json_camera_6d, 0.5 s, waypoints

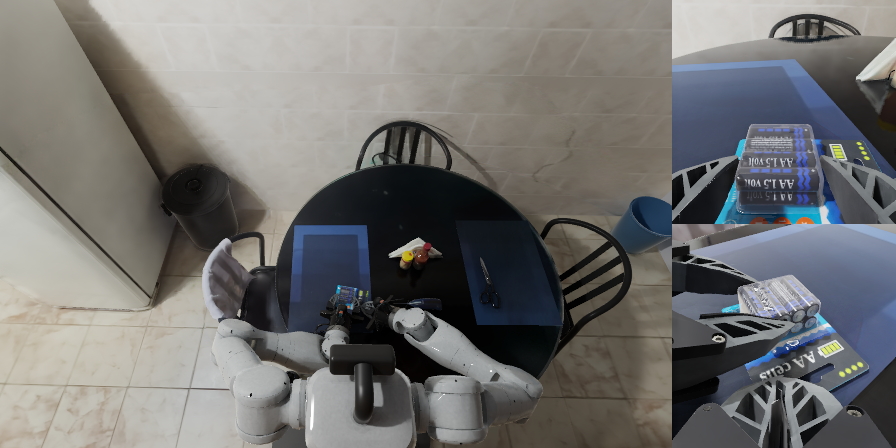R 102 303 1389, -62 -8 78, 63 -64 44, 0. L 35 268 1395, 18 -56 81, 98 16 -10, 54. Camera 1331, 0 -56 -83
{"right": {"position": [0.102, 0.303, 1.389], "rotation": [-0.462, -0.761, -0.454, 0.630, -0.643, 0.436], "gripper": 0.000}, "left": {"position": [0.035, 0.268, 1.395], "rotation": [0.071, -0.814, -0.576, 0.982, 0.159, -0.104], "gripper": 0.054}}

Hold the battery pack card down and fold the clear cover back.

{"right": {"position": [0.103, 0.306, 1.391], "rotation": [-0.466, -0.764, -0.446, 0.630, -0.641, 0.438], "gripper": 0.000}, "left": {"position": [0.036, 0.256, 1.389], "rotation": [0.111, -0.931, -0.348, 0.983, 0.155, -0.101], "gripper": 0.049}}
